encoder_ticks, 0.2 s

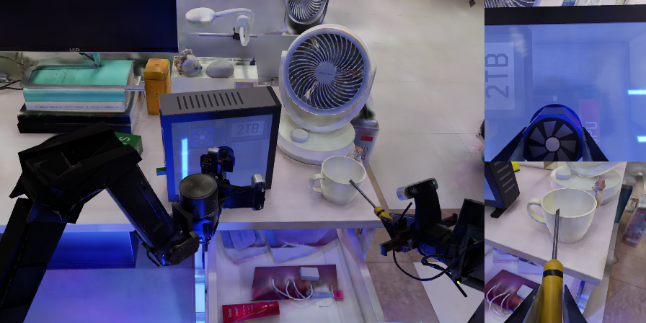R joints -20 88 29 27 -45 -24, 366 -303 87, 78 46 -42, 51 -86 0, 18. L joints -44 123 52 73 -37 93, 438 31 130, 99 -11 -1, 0 0 -100, 44. Camera -246 -40 699, 77 4 -64, 9 -99 5
1819,3053,2378,2355,1538,1769,18,1543,3450,2644,2876,1626,3102,44

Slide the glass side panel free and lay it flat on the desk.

1819,3053,2378,2355,1538,1769,0,1547,3440,2631,2880,1630,3102,0
